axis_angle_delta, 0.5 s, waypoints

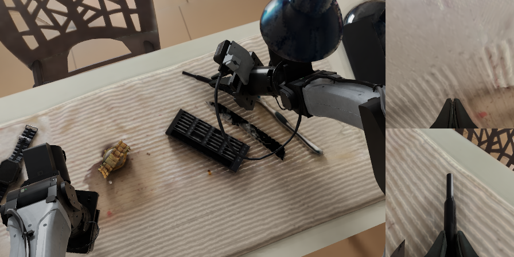R 493 -107 24, 51 65 -57, 77 -63 -3, 11. L 297 228 32, -3 -1 -100, 90 -43 -3, 3. Camera 159 71 824, 30 -11 -95, -35 -94 0

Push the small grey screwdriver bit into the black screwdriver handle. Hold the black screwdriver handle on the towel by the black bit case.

right position: 0.3 0.3 2.3; rotation: 0.38 -0.89 0.24 2.8; gripper: 0.0
left position: 0.2 0.0 1.9; rotation: -0.04 -1.00 0.00 2.2; gripper: 0.0
